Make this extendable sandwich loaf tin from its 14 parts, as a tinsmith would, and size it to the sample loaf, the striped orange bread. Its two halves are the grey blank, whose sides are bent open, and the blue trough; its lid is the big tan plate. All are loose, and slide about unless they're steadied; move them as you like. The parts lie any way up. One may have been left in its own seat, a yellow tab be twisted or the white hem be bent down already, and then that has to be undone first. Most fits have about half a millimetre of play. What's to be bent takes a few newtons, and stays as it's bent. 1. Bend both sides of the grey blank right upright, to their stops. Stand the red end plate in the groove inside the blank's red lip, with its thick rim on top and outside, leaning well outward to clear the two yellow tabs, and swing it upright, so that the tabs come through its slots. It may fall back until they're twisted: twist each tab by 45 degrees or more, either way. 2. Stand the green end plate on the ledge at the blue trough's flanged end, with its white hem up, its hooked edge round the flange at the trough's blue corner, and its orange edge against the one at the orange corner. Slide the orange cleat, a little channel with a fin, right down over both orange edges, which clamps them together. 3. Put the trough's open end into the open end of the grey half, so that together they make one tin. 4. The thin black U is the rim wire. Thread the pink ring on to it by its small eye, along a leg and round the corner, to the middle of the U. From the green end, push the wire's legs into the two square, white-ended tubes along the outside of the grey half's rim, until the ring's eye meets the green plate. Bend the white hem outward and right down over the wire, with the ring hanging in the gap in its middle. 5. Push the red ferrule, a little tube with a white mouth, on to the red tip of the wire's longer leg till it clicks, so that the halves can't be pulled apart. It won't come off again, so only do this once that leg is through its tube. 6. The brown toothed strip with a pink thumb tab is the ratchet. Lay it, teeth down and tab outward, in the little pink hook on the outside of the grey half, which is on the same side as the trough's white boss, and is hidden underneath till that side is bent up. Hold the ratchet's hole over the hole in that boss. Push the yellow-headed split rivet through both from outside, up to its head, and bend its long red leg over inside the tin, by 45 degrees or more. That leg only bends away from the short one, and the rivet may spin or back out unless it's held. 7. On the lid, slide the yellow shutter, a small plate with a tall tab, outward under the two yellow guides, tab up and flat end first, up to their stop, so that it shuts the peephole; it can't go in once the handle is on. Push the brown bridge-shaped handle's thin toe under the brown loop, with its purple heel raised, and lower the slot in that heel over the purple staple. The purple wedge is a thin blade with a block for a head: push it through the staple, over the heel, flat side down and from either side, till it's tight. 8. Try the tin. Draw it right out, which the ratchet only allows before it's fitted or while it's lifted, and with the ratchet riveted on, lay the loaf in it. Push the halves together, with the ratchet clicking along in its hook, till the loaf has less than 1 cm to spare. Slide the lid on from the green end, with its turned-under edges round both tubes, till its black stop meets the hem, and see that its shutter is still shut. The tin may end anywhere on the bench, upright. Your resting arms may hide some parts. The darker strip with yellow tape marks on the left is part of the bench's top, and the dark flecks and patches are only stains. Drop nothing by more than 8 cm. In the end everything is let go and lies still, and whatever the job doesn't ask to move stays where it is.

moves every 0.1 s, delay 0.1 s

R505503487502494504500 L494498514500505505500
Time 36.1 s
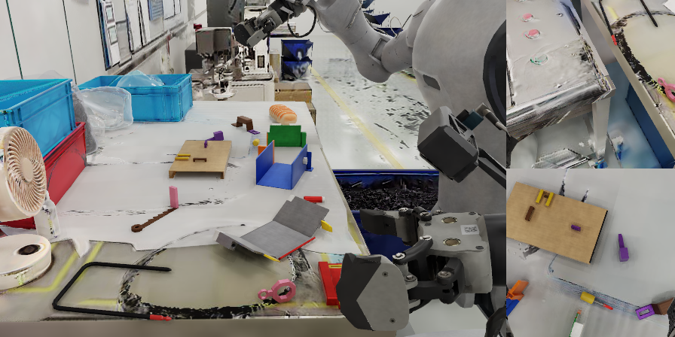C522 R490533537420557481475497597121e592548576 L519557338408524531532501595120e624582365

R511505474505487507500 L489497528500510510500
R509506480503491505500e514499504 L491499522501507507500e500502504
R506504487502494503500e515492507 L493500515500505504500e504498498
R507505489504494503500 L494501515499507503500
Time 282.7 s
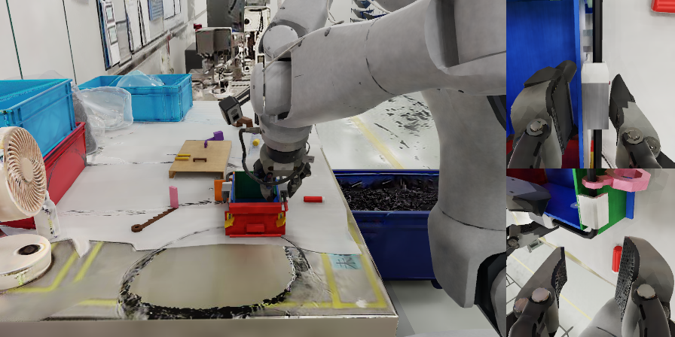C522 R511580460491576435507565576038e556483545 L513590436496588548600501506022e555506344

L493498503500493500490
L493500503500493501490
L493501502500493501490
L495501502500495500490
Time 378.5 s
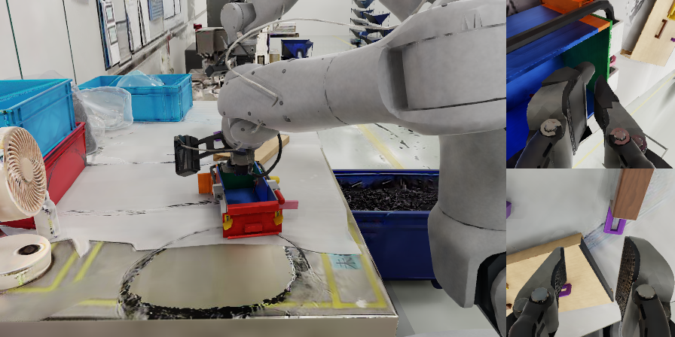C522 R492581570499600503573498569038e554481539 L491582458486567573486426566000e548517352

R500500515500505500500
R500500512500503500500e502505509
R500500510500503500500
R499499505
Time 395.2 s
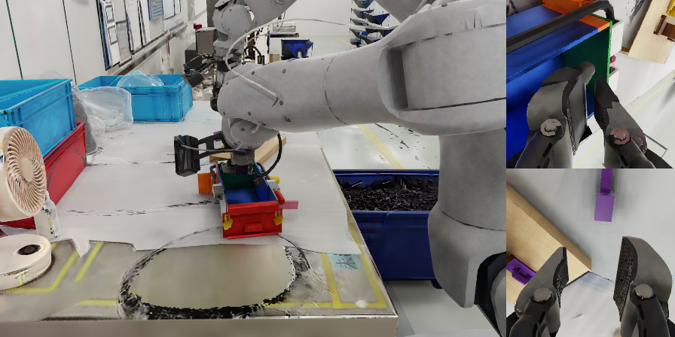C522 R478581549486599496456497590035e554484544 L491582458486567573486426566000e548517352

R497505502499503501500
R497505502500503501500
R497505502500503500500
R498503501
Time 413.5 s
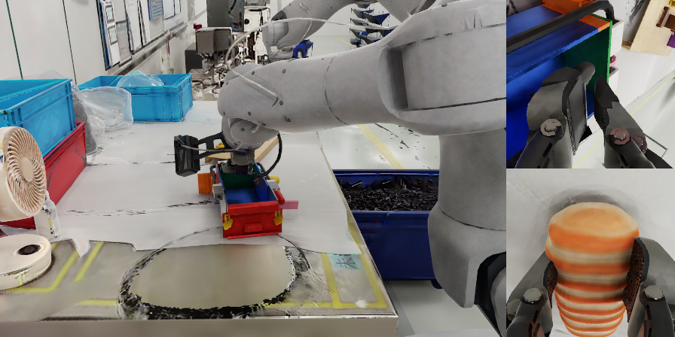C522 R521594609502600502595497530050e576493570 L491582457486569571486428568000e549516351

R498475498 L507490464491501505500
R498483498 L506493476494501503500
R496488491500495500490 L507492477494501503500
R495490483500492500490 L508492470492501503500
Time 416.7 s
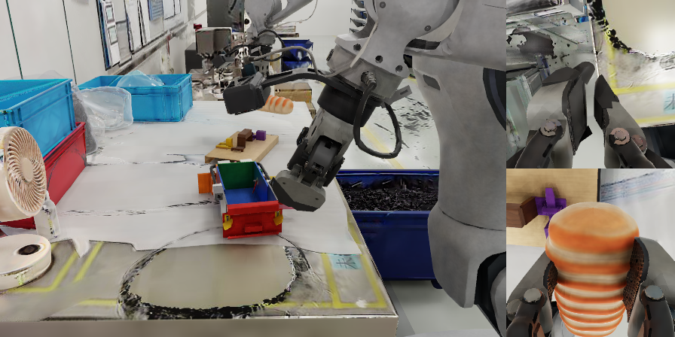C522 R500573550488599495528508596050e575474555 L511560367458591504511501599000e602511319

R495497472499488501490
R495497472500487501490
R495497468500484502490
R496498472500487501490
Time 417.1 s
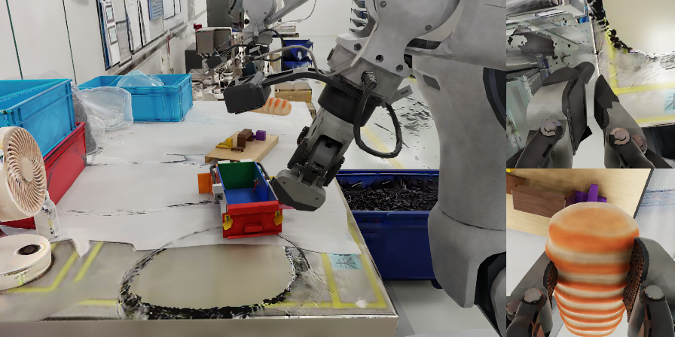C522 R497571538487599491508510599050e573473553 L511560367458591504511501599000e602511319

R496498473500488501490
R495497467500485502490
R497497474500488501490
R498498474500488501490
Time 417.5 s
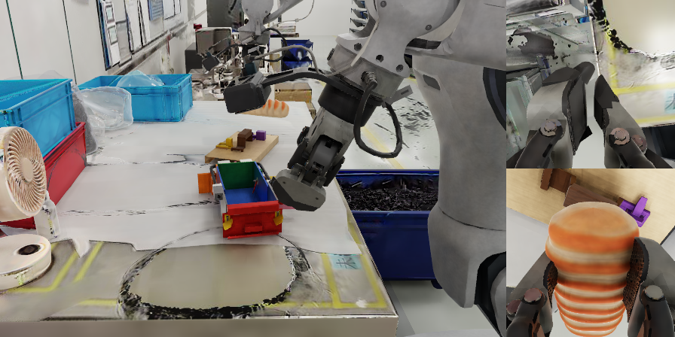C522 R495570527487599489490510599050e570472549 L511560367458591504511501599000e602511319

R497498469500485502490
R497498473499488501490
R498499473499488501490e492503495
R498498468500485502490
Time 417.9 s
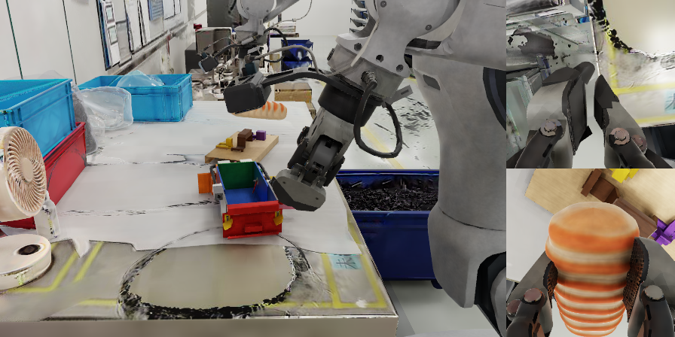C522 R493569517487598486473510596050e567472546 L511560367458591504511501599000e602511319

R499497473500488501490
R499498473500488501490
R498498468500485502490
R499498473500488502490
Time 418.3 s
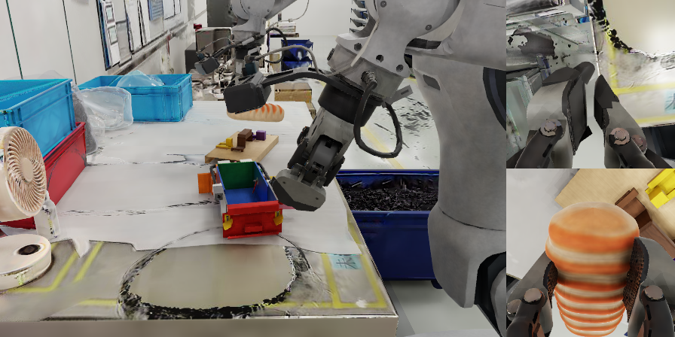C522 R492568504488598483454510588050e564473542 L511560367458591504511501599000e602511319

R499499474500488502490
R499499468499484502490
R500499474499488501490
R500499474500489501490
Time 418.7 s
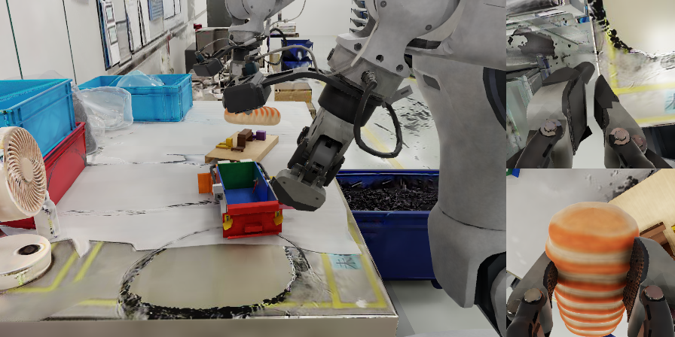C522 R492567494489597480439509579050e561473538 L511560367458591504511501599000e602511319

R501498468500485502490
R502498474500488501490
R501499475500488501490
R501499469500484502490
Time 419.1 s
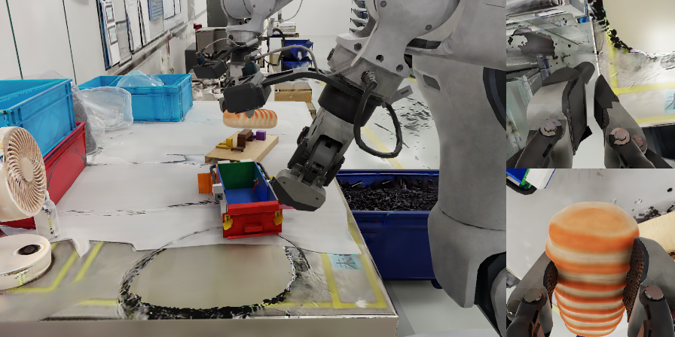C522 R491566484490597478426508567050e558473533 L511560367458591504511501599000e602511319

R502500473499488502490e492505491
R502500473499489502490e492505491
R503500468499485502490
R503500474500488501490
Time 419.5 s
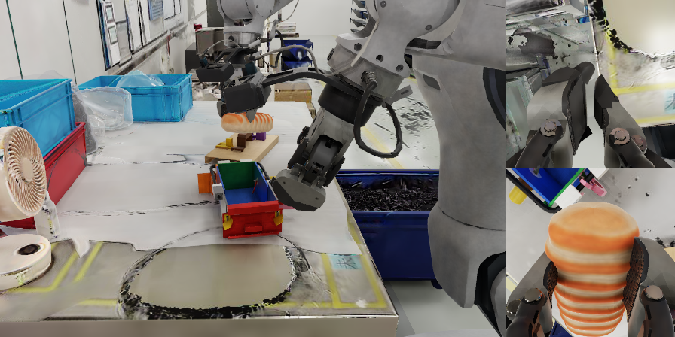C522 R492566472492597476414506551050e555475528 L511560367458591504511501599000e602511319

R503501474500488501490
R503501468500485502490
R504501474499488501490
R504503474499488501490
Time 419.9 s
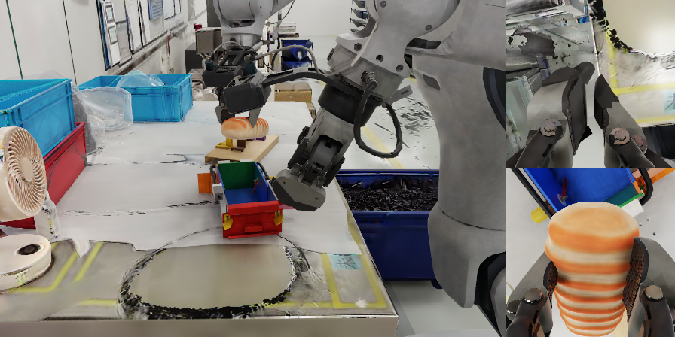C522 R493566461495596474406504535050e552476522 L511560367458591504511501599000e602511319

R503503469500485502490
R505502473500488501490
R505503473500488501490
R504504469499485502490
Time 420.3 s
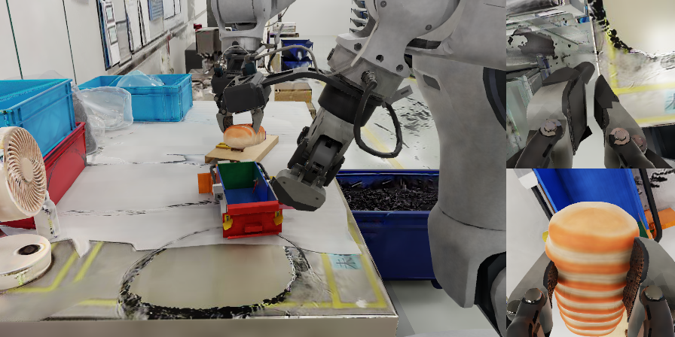C522 R493566452497596474402502518050e549478516 L511560367458591504511501599000e602511319

R505504473499488501490
R505504476500489501490
R504504475500488502490
R506504473499488501490
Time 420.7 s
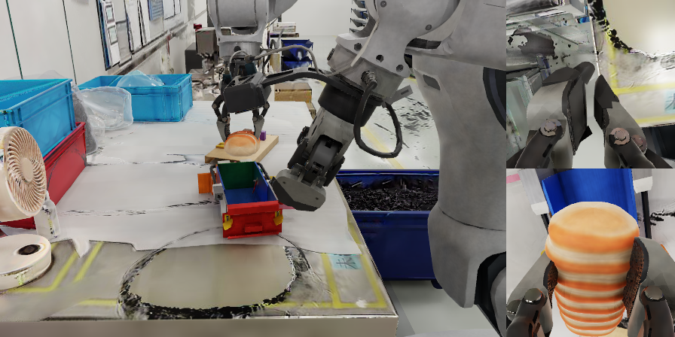C522 R495568441500596472400500500050e547481510 L511560367458591504511501599000e602511319

R504503484499493501490e494510495
R502502487500495501490e494510497
R503502487499495500490
R503502486499494500490
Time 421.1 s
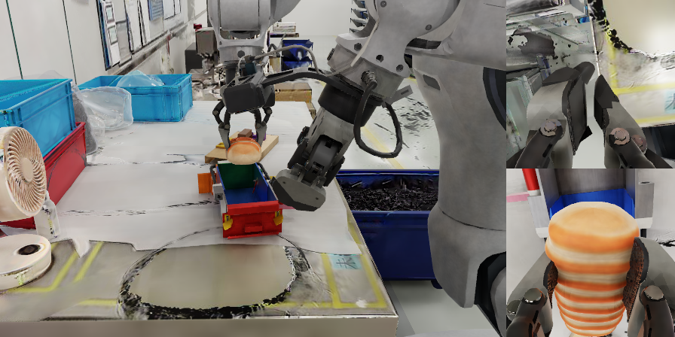C522 R495568436501596472400498491050e545485507 L511560367458591504511501599000e602511319

R503502489500495500490
R502501490500496500490
R502501492500496500490
R502502493500497501490e496508499
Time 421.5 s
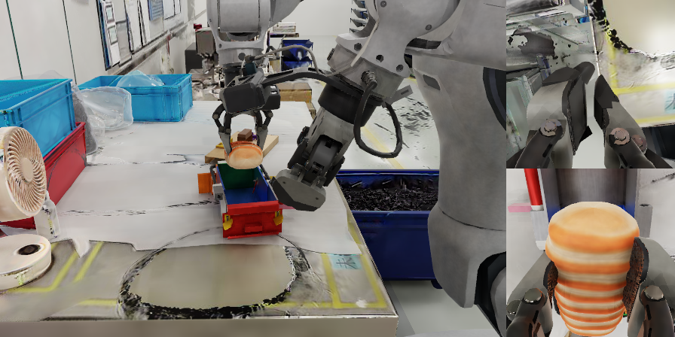C522 R496569432503596472401498485050e544487504 L511560367458591504511501599000e602511319

R502502493500497501490e495509501
R503501492499497499490
R501500495
R500501497
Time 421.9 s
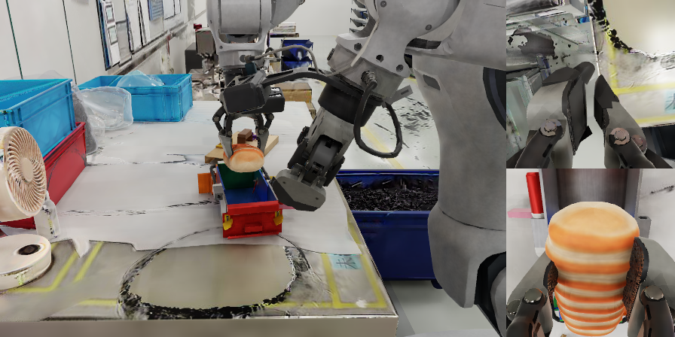C522 R496569430503596472402497481050e543489504 L511560367458591504511501599000e602511319

R501501498
R502501499
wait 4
R501511500
R501521500
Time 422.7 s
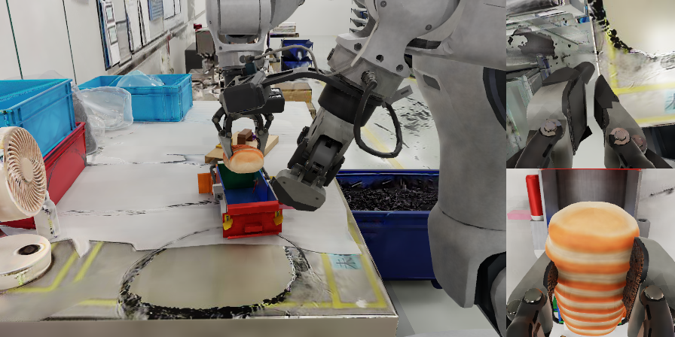C522 R496570429503596471402497481050e542490504 L511560367458591504511501599000e602511319

R502526501500499500490
R502523502
R502519502
R500511502e495510503
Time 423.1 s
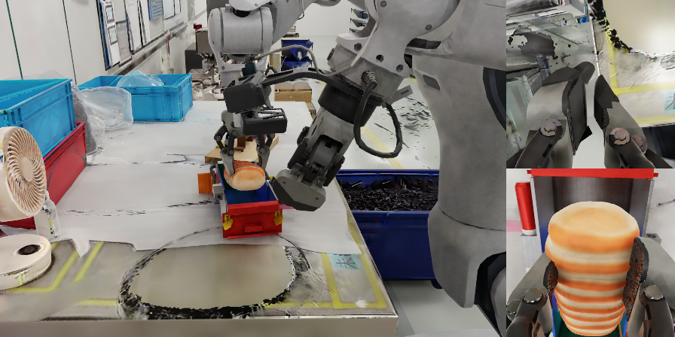C522 R497579429503596471402497480050e541493504 L511560367458591504511501599000e602511319

R499510502e495510503
R500509501
R500509501
R500507501
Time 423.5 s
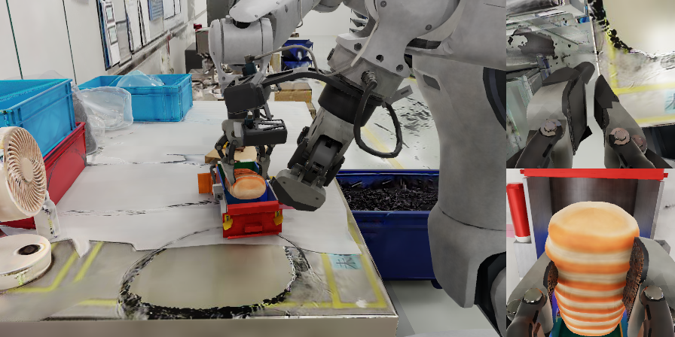C522 R497582429503596471402497480050e539496504 L511560367458591504511501599000e602511319

R499507502500500499490
R499507502
R499508502
R500506501
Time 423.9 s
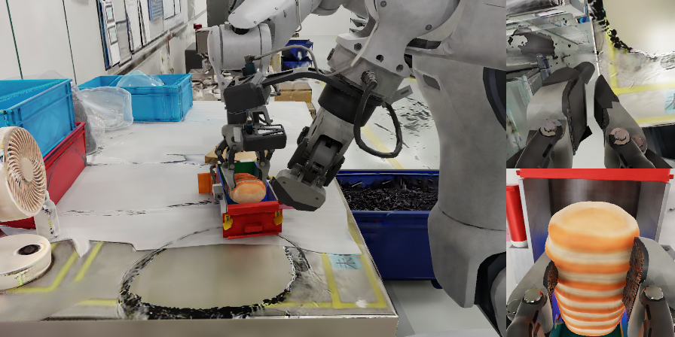C522 R497584429504596471402498480050e539497504 L511560367458591504511501599000e602511319

R500504502
R499502501e498505502
R499502501
hold
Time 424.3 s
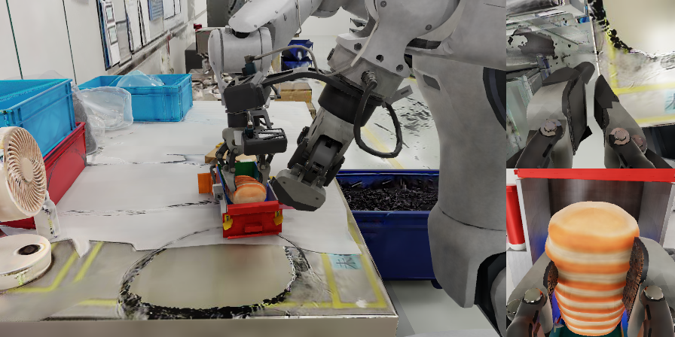C522 R498586429504596471402498479050e539498505 L511560367458591504511501599000e602511319

R498500501
R499500501
hold
hold
hold
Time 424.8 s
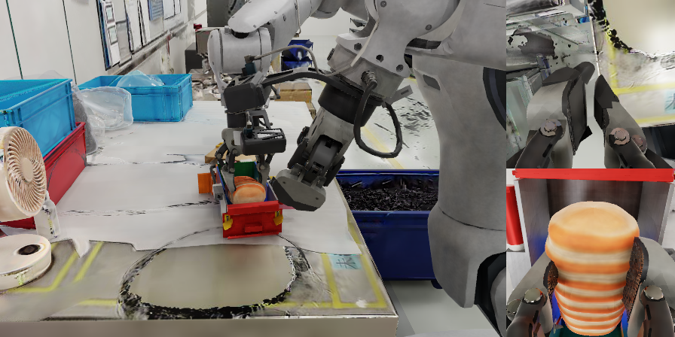C522 R497586430504596471402498480049e538499505 L511560367458591504511501599000e602511319

hold
R500500500500499500514
R500500500500499500510
R500500500500500500508
hold
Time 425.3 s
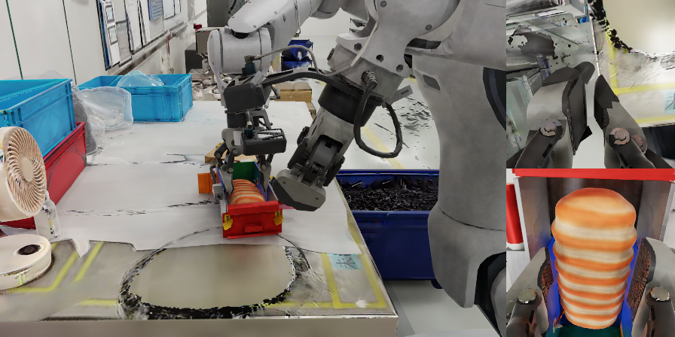C522 R497586430504596472402498479058e538499505 L511560367458591504511501599000e602511319

hold
hold
hold
hold
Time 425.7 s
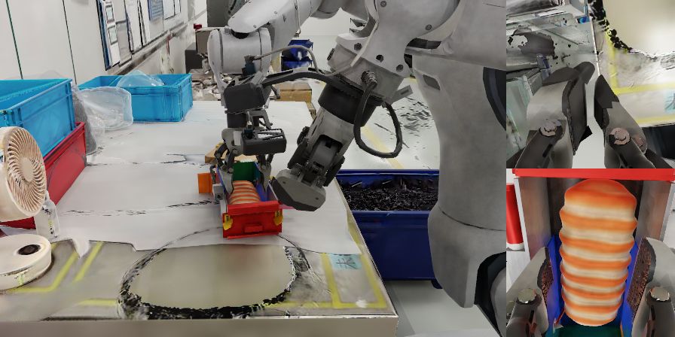C522 R497586430504596472402498479058e539498505 L511560367458591504511501599000e601510319

R500495501
R500490503
R499482505 L497506514500497496500
R498476507 L493511527501495493500
R497474507 L492514534501497492500
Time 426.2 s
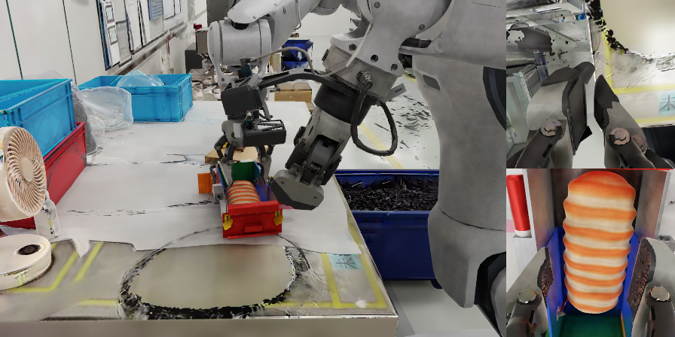C522 R497580431504596472402498480058e540495508 L510561372462593503507500600000e596507321

R496478512497499505500 L492514533500496491500
R495482517495498508500 L492515533500495491500
R496484521494499508500 L491514533500495492500
R495487524495498504500e504497536 L491514533501495492529
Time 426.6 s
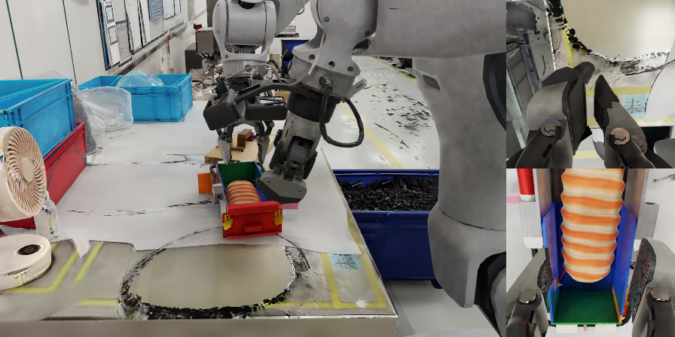C522 R495572437496594467403488478058e542491517 L507567385474597501498499600000e579501327

R496491528496496500500e502504534 L491514534501496491529
R494494529496496499500 L492514533501496491522
R494499531496494499481 L491514533501495492505
R493502534496492499481 L491514534501495492500
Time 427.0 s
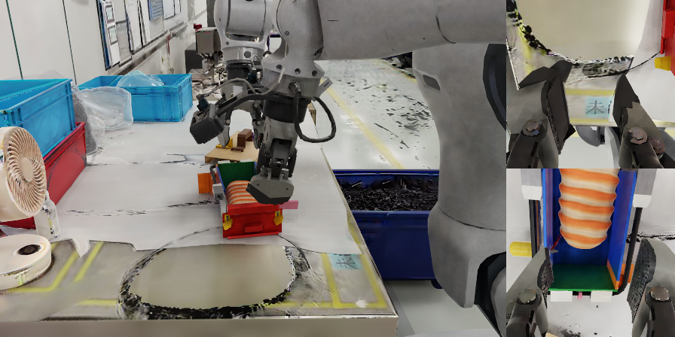C522 R493569449498592462405486471052e543492529 L504572398486599501491498600028e565499337

R492504536495491498488 L492514534501495492500
R492507535494491499495 L492514534501495492500
R491510535494492500500 L490513530499495492500
R492513538496491501500 L490513530499495492500
